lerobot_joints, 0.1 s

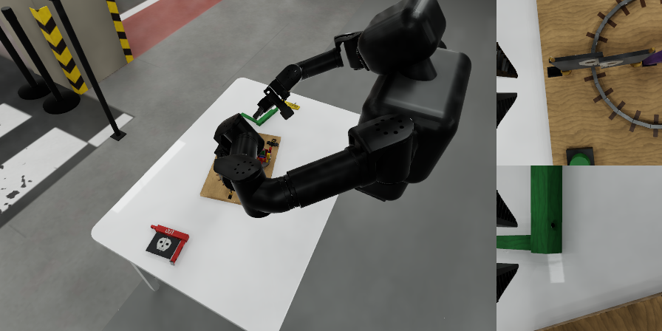R joints -60 -41 84 -64 73 -24 35, 587 -286 49, 45 -7 -89, 16 99 0, 33. L joints -76 44 -98 -104 22 68 -46, 436 194 129, 0 -2 -100, -99 -16 0, 13. Camera 49 745 1082, 31 -55 -78, -87 -50 0
{"right_j1.pos": -59.8, "right_j2.pos": -41.0, "right_j3.pos": 83.6, "right_j4.pos": -64.0, "right_j5.pos": 72.7, "right_j6.pos": -23.5, "right_j7.pos": 35.4, "right_grip.pos": 33, "left_j1.pos": -75.6, "left_j2.pos": 44.4, "left_j3.pos": -97.6, "left_j4.pos": -104.5, "left_j5.pos": 22.0, "left_j6.pos": 67.9, "left_j7.pos": -46.3, "left_grip.pos": 13}

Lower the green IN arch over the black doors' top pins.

{"right_j1.pos": -59.6, "right_j2.pos": -38.4, "right_j3.pos": 84.3, "right_j4.pos": -59.1, "right_j5.pos": 73.7, "right_j6.pos": -23.4, "right_j7.pos": 32.9, "right_grip.pos": 32, "left_j1.pos": -75.6, "left_j2.pos": 44.4, "left_j3.pos": -97.6, "left_j4.pos": -104.5, "left_j5.pos": 22.0, "left_j6.pos": 67.9, "left_j7.pos": -46.3, "left_grip.pos": 12}
